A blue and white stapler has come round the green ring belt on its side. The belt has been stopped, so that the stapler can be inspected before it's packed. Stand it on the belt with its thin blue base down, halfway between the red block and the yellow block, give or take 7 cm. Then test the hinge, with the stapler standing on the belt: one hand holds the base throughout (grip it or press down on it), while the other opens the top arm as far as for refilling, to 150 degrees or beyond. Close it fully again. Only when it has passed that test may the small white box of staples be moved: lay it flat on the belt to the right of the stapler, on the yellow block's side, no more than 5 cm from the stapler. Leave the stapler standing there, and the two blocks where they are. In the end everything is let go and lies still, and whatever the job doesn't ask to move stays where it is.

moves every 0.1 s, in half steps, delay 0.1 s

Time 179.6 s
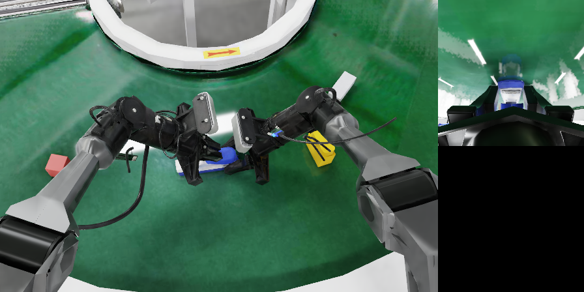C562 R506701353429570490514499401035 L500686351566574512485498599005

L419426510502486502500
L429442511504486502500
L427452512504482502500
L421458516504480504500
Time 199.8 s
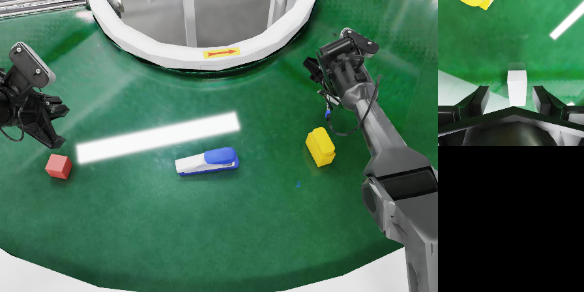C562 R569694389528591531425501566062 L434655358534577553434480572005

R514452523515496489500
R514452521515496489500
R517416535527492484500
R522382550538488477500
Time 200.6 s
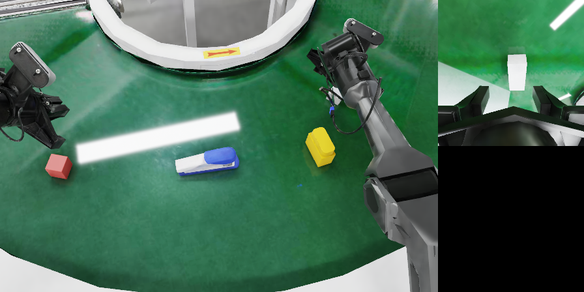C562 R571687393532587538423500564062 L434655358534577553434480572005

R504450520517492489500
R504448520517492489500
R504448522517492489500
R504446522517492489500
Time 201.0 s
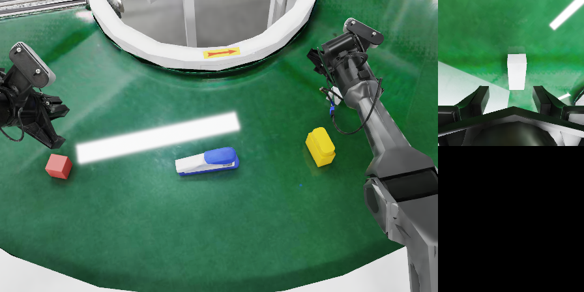C562 R571687393532587538423500564062 L434655358534577553434480572005

R504446522517492489500
R504446524517492489500
R504446524517492489500
R504446522517492489500
R504446522517494489500
R504446522517494489500
R504446522517494489500
R504446522517494489500
R504448522517494489500
R503454518515494491500
R499464514510494495500
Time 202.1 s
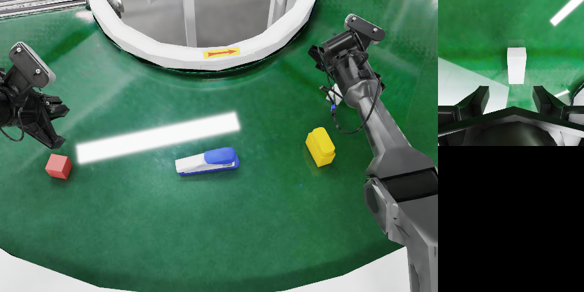C562 R572684394534585541422500563062 L434655358534577553434480572005

R497474512508496497500
R499478510508496497500
R499480510506496496500
R499482508506496496500
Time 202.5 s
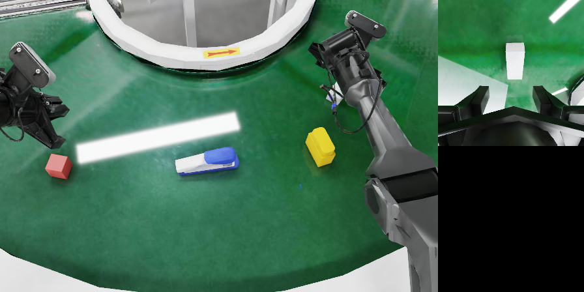C562 R572683395534584543422499563062 L434655358534577553434480572005

R499480508506496496500
R499482508506496496500
R499482508506496496500
R499482508506496496500
R499482508506496496500
R499482508506496494500
R500486506504496496500
R498492504
R498494502
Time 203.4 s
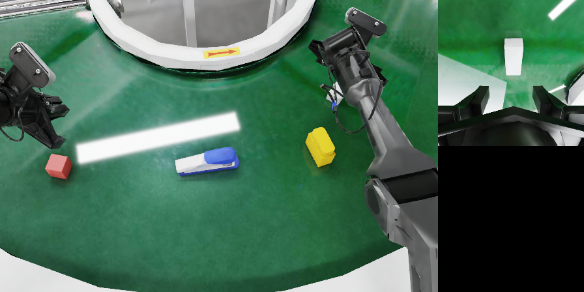C562 R572681396534582545421499562062 L434655358534577553434480572005

R500496502
R500496502
R500494502
R498496502
R498496502
R498496502
R500496502
R500496502
R500496502
R498496502
R498496502
R500496502
R500496502
R500496502
R500496502
R500496502
R500496502
R500496502
R500496502
R500496502
R500496502
R500496502
R500496502
R500496502
R500496502
R496502498
R490512493496500504500
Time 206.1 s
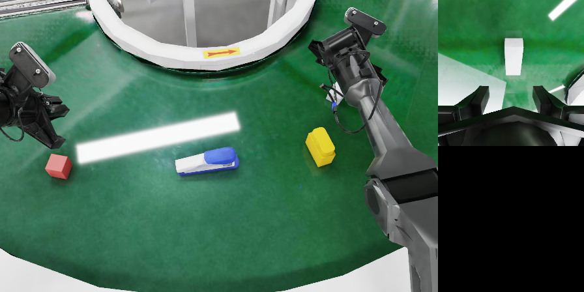C562 R572681396534582545421499561062 L433655358534577553434480572005

R489518491494502504500
R491516491494502504500
R495514492496502504500
R496516494
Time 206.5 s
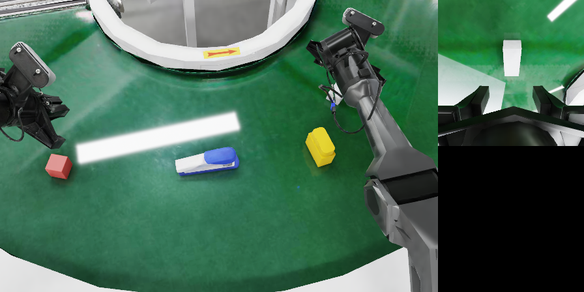C562 R571681395534583545421499561062 L433655358534577553434480572005

R498516494
R498510496
R498510498
R498508498
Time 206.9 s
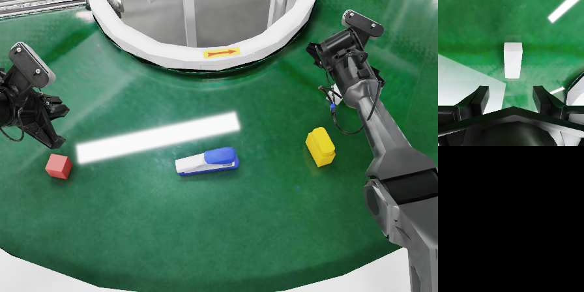C562 R571682395533583544421500561062 L433655358534577553434480572005

R498508498
R498508498
R498508498
R498508498
R498508498
R498508498
R500506498
R500508498
R500508498
R502514500
R502522502
R505542508
R509560513
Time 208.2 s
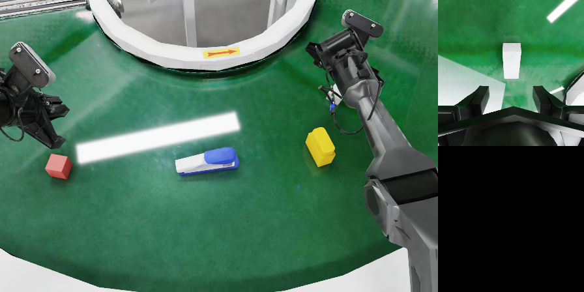C562 R570682395533583545421499561062 L433655358534577553434480572005

R513572515
R517572513
R519554510
R519542508
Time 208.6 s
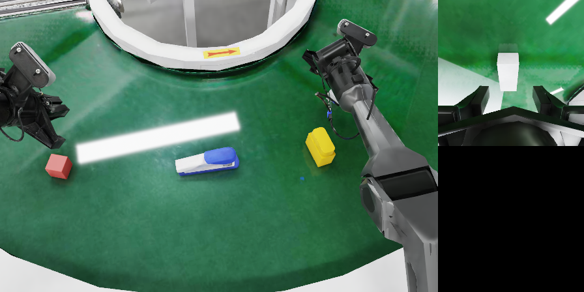C562 R571691397532584544420498560062 L433655358534577553434480572005

R518536505
R516534505
R516534503
R516532503
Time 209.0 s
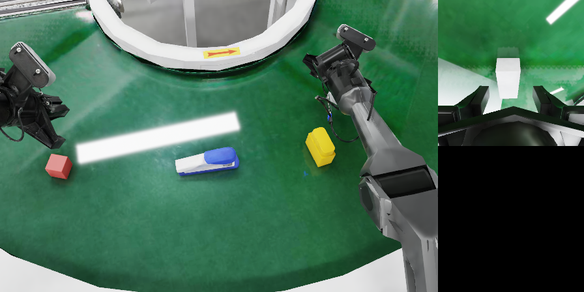C562 R572695398532584545420498561062 L433655358534577553434480572005

R516528503
R516526503
R514524503
R514520503
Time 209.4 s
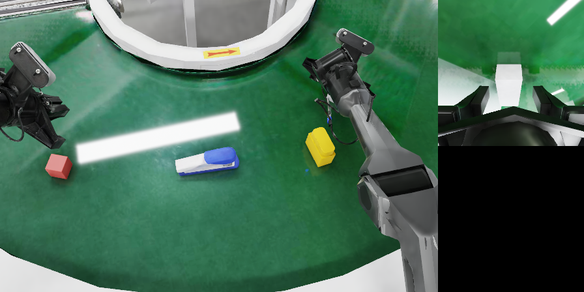C562 R572699399532584544420499561062 L433655358534577553434480572005

R514514503
R512508501
R512506501
R512506501
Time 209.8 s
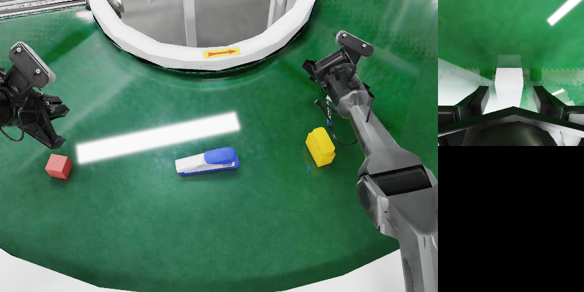C562 R572700399532584544420499561062 L433655358534577553434480572005

R512506501
R512506499
R512506501
R512506499
R512506499
R512506499
R512506499
R512506499
R512506499
R512506499
R512506499
R510506499
R506504498
R504504498
R502504498
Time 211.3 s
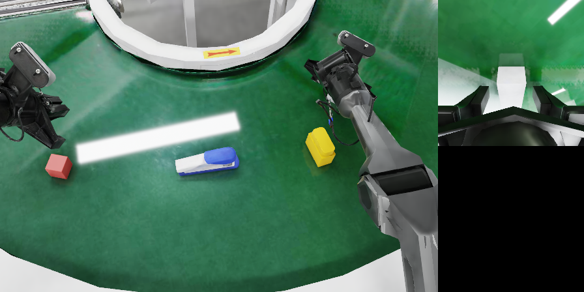C562 R574701399533584544421499561062 L433655358534577553434480572005

R502504498
R502504498
R502504498
R502504498
R502504498
R502504498
R502504498
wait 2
R500502500498500500495
R500500500498500500495
R500498500498500500490
R500498498498500500490
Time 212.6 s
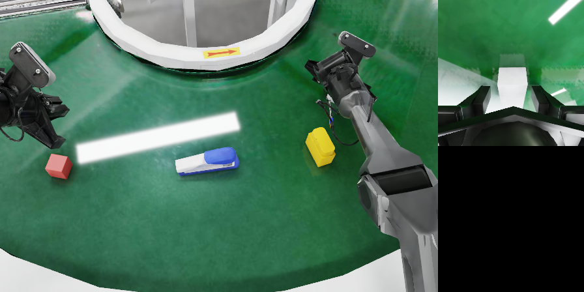C562 R574701399533584543421499562057 L433655358534577553434480572005

R498498498500500500490
R498498500500500500490
R498498500500500500490
R498498500500500500490
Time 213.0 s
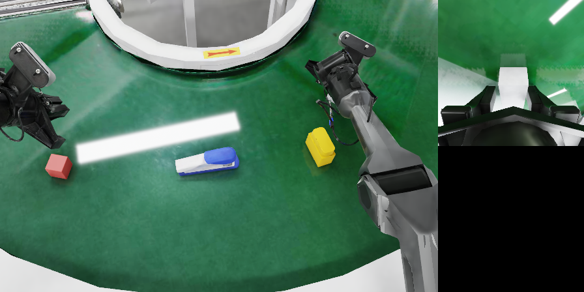C562 R574701399533584543421499562041 L433655358534577553434480572005

R496498500500500500490
R498498500500500500490
R498498498500500500490
R496498500500498500495
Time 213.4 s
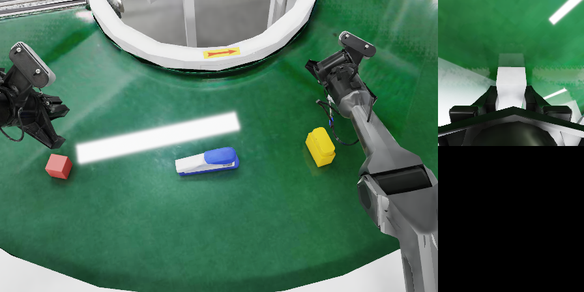C562 R574701399533584543421499562032 L433655358534577553434480572005

R496498500500498500495
R498498500498498500495
R498498498498498500505
R498498498
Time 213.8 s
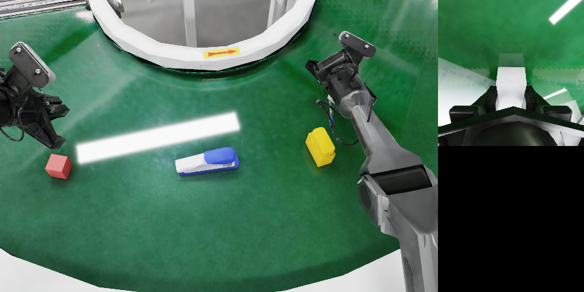C562 R574701399533584543421499562032 L433655358534577553434480572005

hold
hold
hold
hold
R496488496
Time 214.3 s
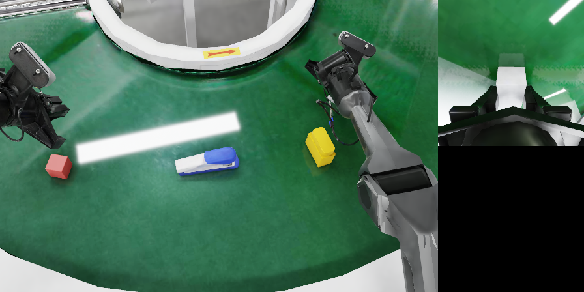C562 R574701399533584543421500561032 L433655358534577553434480572005

R494478494
R491456489
R489434487
R475420484
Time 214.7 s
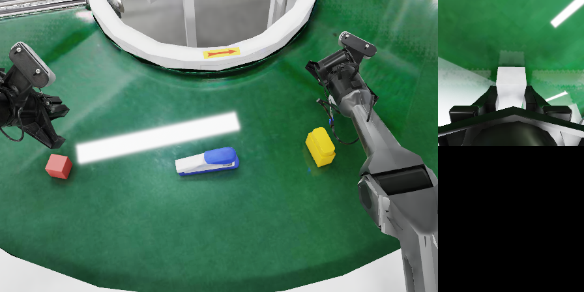C562 R574700398533585541421502561032 L433655358534577553434480572005

R461416483506500502500
R438438475
R418460470
R422480470502498502500
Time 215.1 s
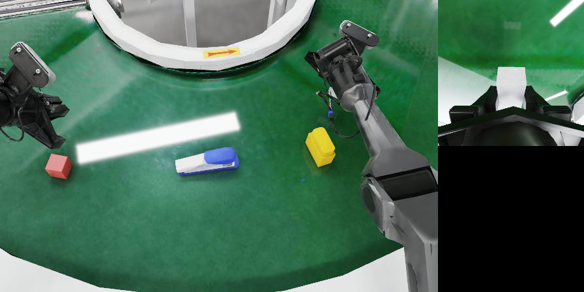C562 R572690395534585541421501562032 L433655358534577553434480572005

R424490466
R425492460
R433492461500502500500
R429492456
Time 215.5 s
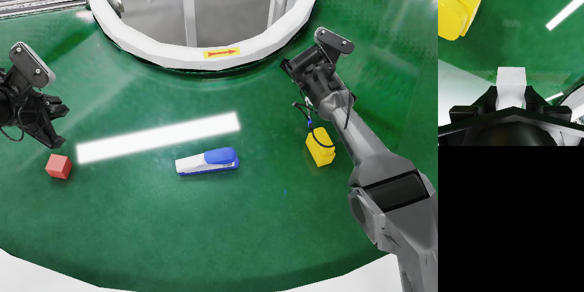C562 R557689389532585542420500560032 L433655358534577553434480572005

R427492452
R434494451
R436494447502500498500
R438494443
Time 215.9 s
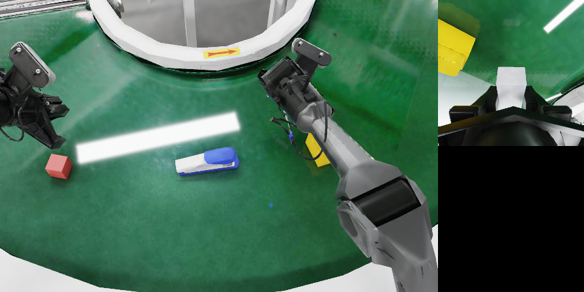C562 R545688381531586542420500560032 L433655358534577553434480572005

R442496445
R446496450
R455498454
R465498459502500496500
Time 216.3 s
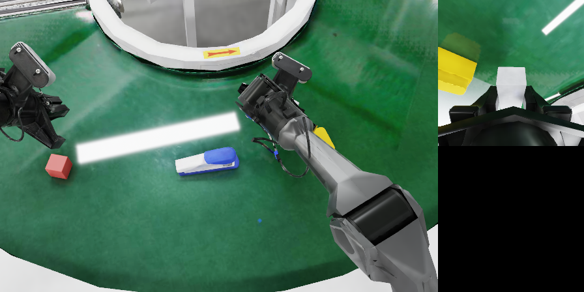C562 R535687373530585542420499560032 L433655358534577553434480572005

R475500466
R480500470
R488500479
R489500481
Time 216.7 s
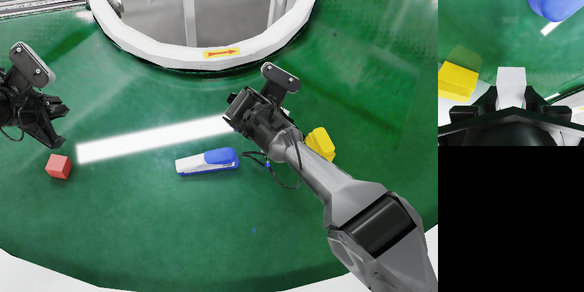C562 R530687368530585543420499560032 L433655358534577553434480572005

R491502483
R491502481
R493502481
R493502481
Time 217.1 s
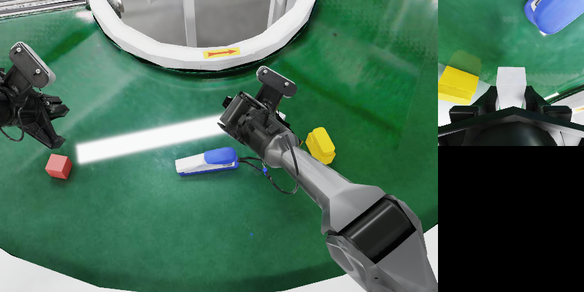C562 R528687366530585543420498559032 L433655358534577553434480572005

R495502486
R499502490
R503502492
R504504494
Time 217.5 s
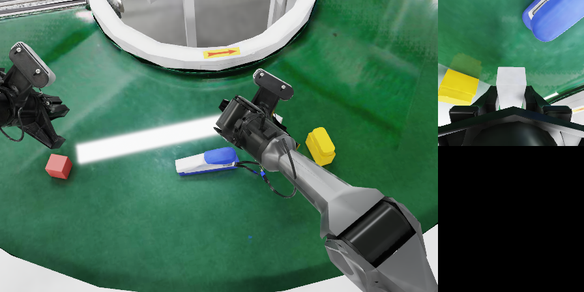C562 R527687364530585544419498559032 L433655358534577553434480572005

R504504494
R502504494
R502502494
R502502496
R504502496
R502502496
R502502496
R504502496
R504502496
R504502496
R502502496
R504502496
R502504496
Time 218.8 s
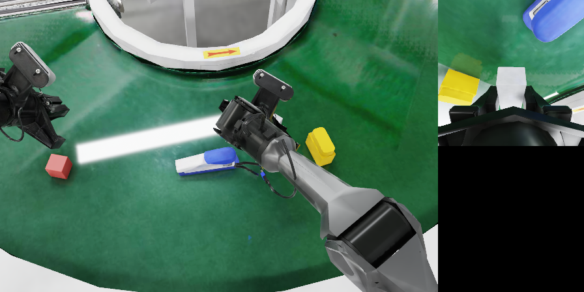C562 R527686364530585544419498559032 L433655358534577553434480572005

R502504496
R502504496
R504504496
R504504496
R504504496
R504504496
R502504496
R502504496
R502504496
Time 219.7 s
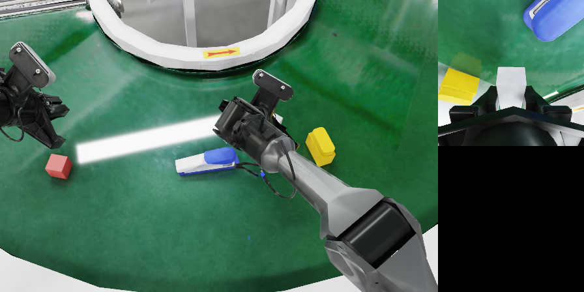C562 R527686364531584544419498559032 L433655358534577553434480572005

R502504496
R502504496
R504512498
R506520500
R506538504
R505550508
R505544508
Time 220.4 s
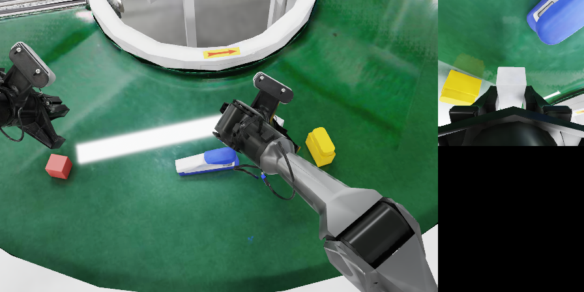C562 R528689363532584544420500560032 L433655358534577553434480572005

R505542508
R507538509
R507536511
R507530509
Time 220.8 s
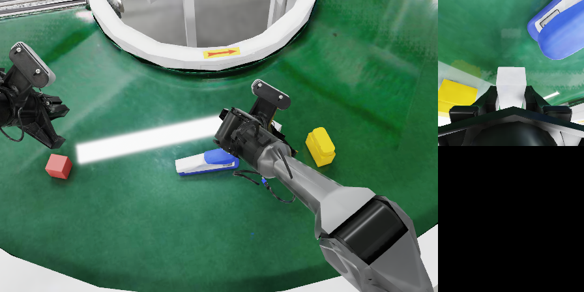C562 R527694364531584544419499559032 L433655358534577553434480572005

R508526507
R508526505
R508526505
R508526505
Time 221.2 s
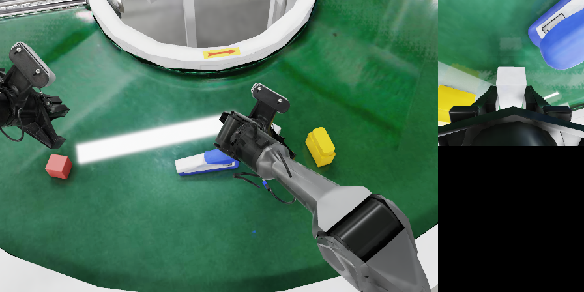C562 R528697365531584544419499559032 L433655358534577553434480572005

R508524505
R508524505
R508518505
R508514503
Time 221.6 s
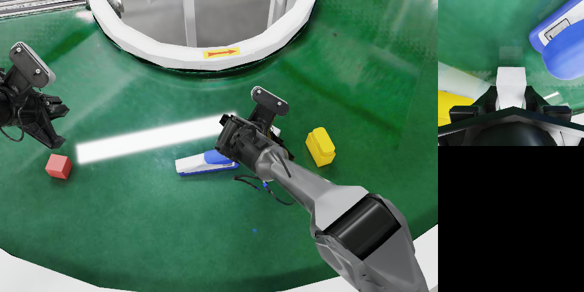C562 R528699365531584544419499559032 L433655358534577553434480572005

R508510503
R508510503
R508508503
R508508503
R508510503
R508508503
R508508503
R508508503
R508508503
R508508503
R508508503
R504506502
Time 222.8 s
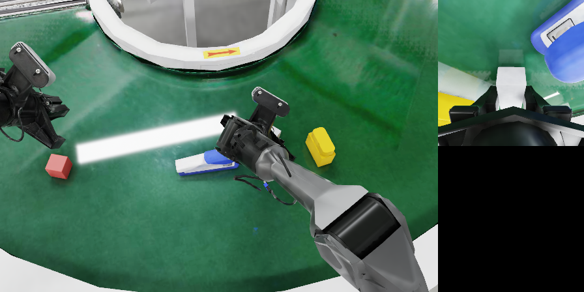C562 R528700365532584544420499559032 L433655358534577553434480572005

R502504500
hold
hold
hold
R500500500500498500516
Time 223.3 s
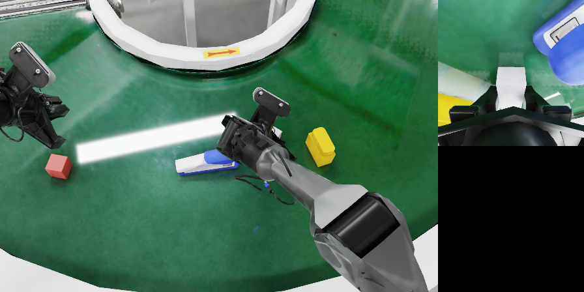C562 R529701365532584544420499560032 L433655358534577553434480572005

R500500500500498500516
R500500500500498500510
hold
hold
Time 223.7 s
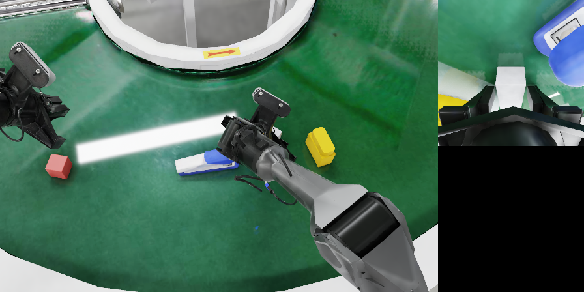C562 R529701365532584544419499559047 L433655358534577553434480572005

hold
R498488498
R498476496
R495450492
R493428485
R495412486500504502500
R495408488
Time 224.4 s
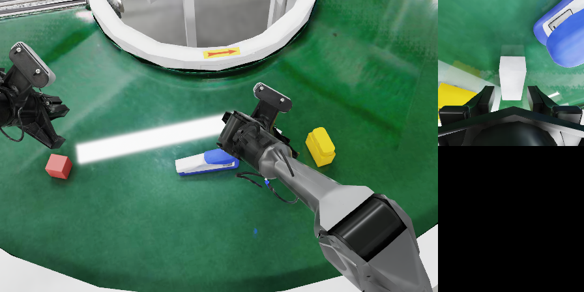C562 R529695365532584544419500559047 L433655358534577553434480572005

R522414502506508504500
R547420516509512509500
R578424530513518511500
R600426536513522511500
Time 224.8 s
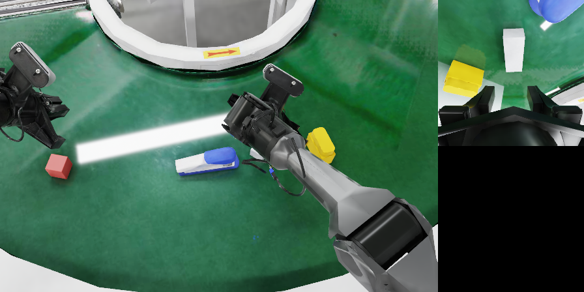C562 R533682366532583546422495563047 L433655358534577553434480572005

R606430534513522511500
R606432530515522509500
R605432522515522509500
R603432520517520509500
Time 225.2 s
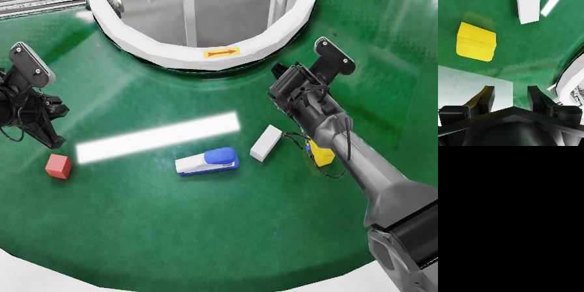C562 R551670371535581547433487573047 L433655358534577553434480572005

R587440517517516509500
R565452513515512507500
R545464511512508505500
R531472510510504505500
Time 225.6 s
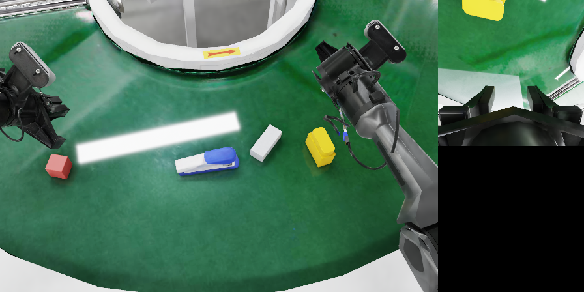C562 R567661373537579548442479579047 L433655358534577553434480572005

R523476512510502505500
R513482511510500503500
R507486511508498503500
R505488510508498503500
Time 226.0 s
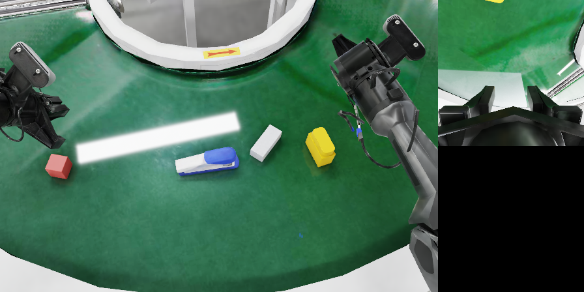C562 R572658373538578549445477580047 L433655358534577553434480572005

R507486513508500503500
R509484513508500503500
R509484513508500503500
R509482513508500503500
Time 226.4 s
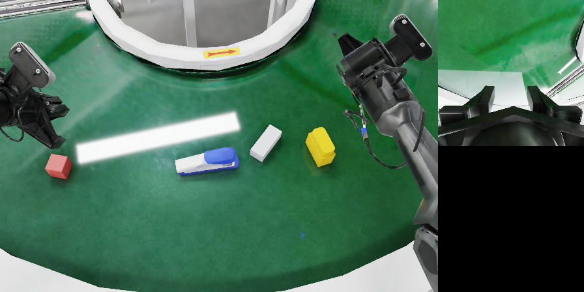C562 R574657373539578549447476581047 L433655358534577553434480572005

R503484512508498503500
R497488512508496503500
R493490514506496502500
R491492513506496502500
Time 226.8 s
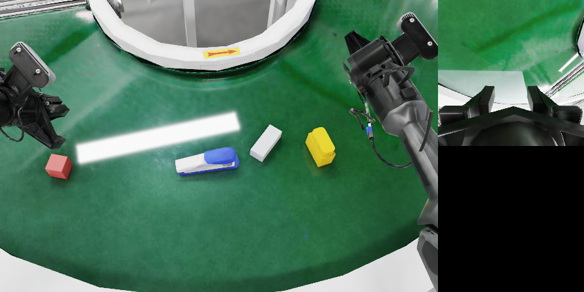C562 R576656373539578549448475581047 L433655358534577553434480572005

R491492513506496502500
R491494513506496502500
R491494513506496502500
R491494513506496502500
R491494513506496502500
R491494513506496502500
R491494511
R493496508
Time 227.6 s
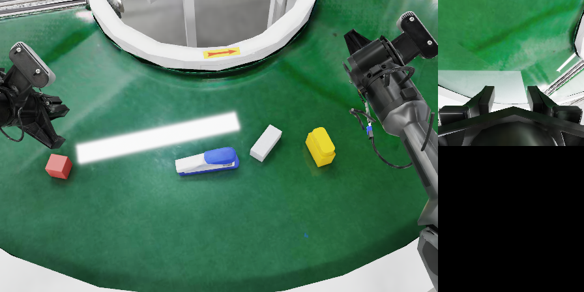C562 R576656373538577551447473580047 L433655358534577553434480572005

R496496506
R496496506
R496498504
R496498504
R496498504
R498498504
R496498504
R496498504
R498498504
R496498504
R496498504
R498498504 L500500500500500500540
R496498504 L500500500500500500540
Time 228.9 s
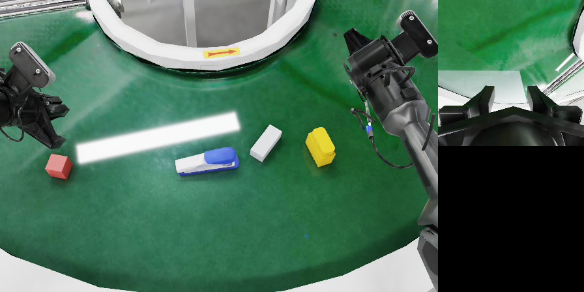C562 R575656374538577552447473580047 L433655358534577553434480572012

R496498504 L500500500500500500530
R496498504 L500500500500500500511
R496498504
R496498504
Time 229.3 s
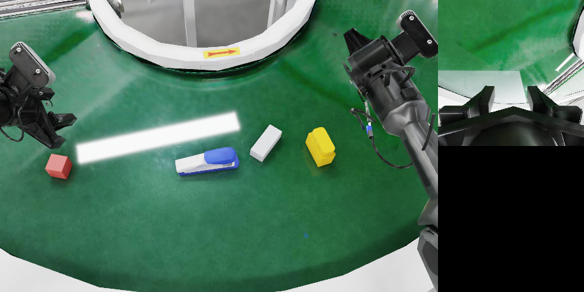C562 R575655374538577552447472580047 L433655358534577553434480572048

R498498504
hold
hold
hold
